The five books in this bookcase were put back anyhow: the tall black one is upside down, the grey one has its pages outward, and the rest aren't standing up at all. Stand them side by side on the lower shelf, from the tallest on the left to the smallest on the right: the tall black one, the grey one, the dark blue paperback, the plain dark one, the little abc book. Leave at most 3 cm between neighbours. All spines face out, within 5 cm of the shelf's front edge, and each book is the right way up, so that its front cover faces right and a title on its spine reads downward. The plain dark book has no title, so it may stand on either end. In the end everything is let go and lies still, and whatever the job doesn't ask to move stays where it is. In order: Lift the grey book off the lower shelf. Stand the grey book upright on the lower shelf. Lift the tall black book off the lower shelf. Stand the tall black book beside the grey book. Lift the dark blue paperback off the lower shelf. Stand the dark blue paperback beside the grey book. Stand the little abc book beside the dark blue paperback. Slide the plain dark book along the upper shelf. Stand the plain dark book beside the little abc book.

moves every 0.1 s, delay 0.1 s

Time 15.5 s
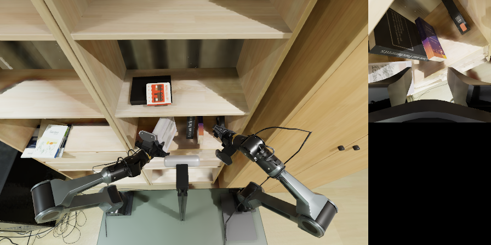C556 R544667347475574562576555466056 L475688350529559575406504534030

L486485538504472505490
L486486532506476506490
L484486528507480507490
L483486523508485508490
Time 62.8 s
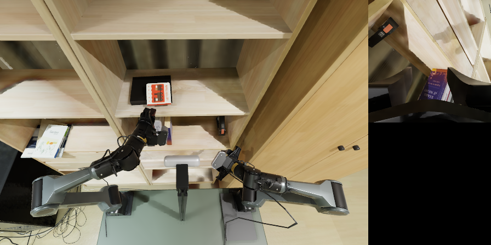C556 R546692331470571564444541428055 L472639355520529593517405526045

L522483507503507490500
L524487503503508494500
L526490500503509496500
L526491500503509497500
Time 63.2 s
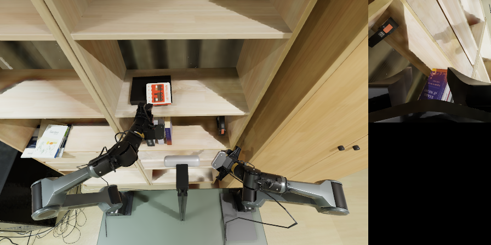C556 R546692331470571564444541428055 L471636358520527594508404526045

L526491500503509497500
L526491500503509497500
L523492499503509497500
L517494499502507498500
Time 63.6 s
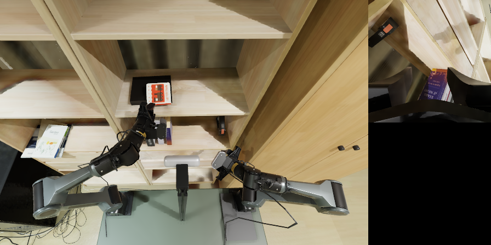C556 R546692331470571564444541428055 L474635358523526594508403525045

L511495499502505498500
L505497499
L502498499
hold
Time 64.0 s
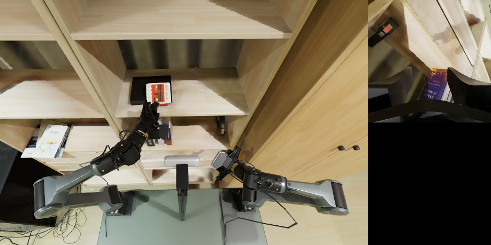C556 R546692331470571564444541428055 L477634358528524593507403523046

hold
hold
L498504507
L498508513499501500500
L498507522499502500500
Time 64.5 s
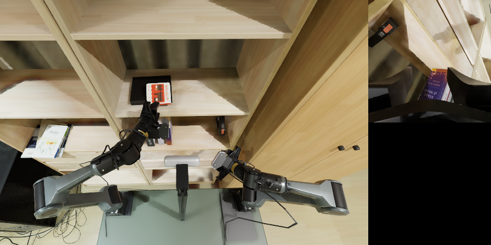C556 R546692331470571564444541428055 L477634359528523593507403522046

L500508527498503501500
L501508525498503502500
L502505520499503502500
L503501510499503500500
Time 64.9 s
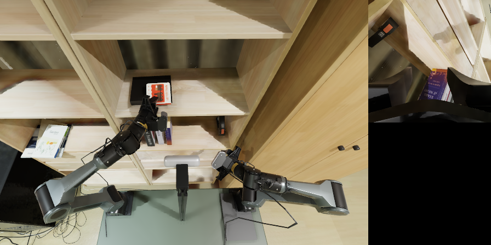C556 R546692331470571564444541428055 L475636368528525593509403523046

L503498503
L503498499
L503498498
L503498498500502498461
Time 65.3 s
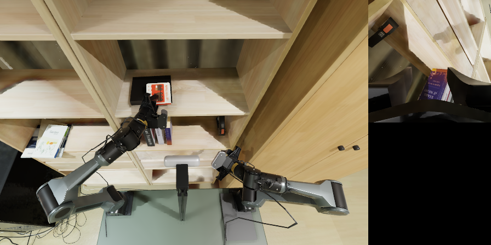C556 R546692331470571564444541428055 L475637370528525592510403523046

L503498498500502498461
L502501498499501498475
L500515500495499501487
L500516500495499502487
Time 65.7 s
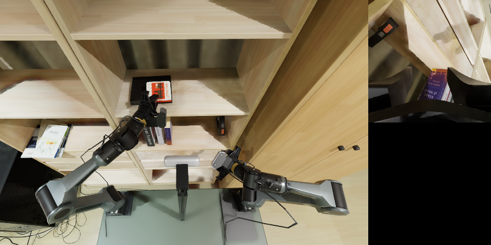C556 R546692331470571564444541428055 L476632370532520593507402519020

L500515500496499502487
L500514500496499502490
L500514500496499502490
L500514500496499502490
L500514500496499502490
L500514500496499502490
L500514500496499502490
L500514500496499502490
L499513500496499502490
L499485495503501500490
L500456490509503498490
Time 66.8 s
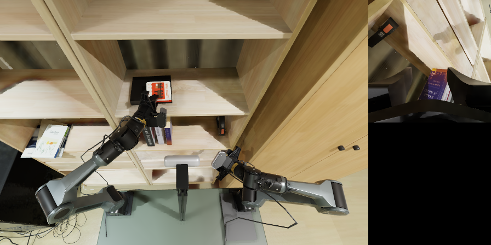C556 R546692331470571564444541428055 L476632370532520593507402519020

L500454482509503498490
L500456476507503498490
L503462471507505499490
L505465468508507500490
